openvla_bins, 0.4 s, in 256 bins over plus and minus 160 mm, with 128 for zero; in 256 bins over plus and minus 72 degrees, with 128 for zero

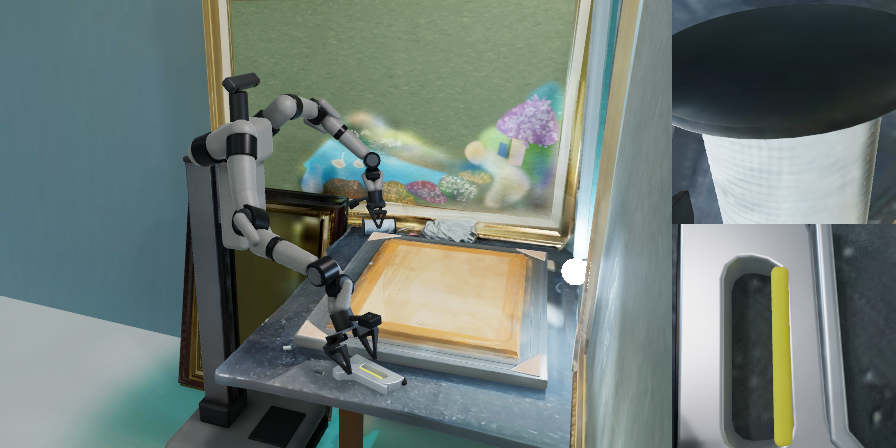R 61 336 1437, 39 92 -9, -70 23 -67, 89. L 163 -4 2327, 10 95 29, -7 -28 96, 74. Camera 847, 0 -94 -34

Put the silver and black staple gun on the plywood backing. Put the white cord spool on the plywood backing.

131 137 128 128 128 128 253 129 137 131 128 128 128 213
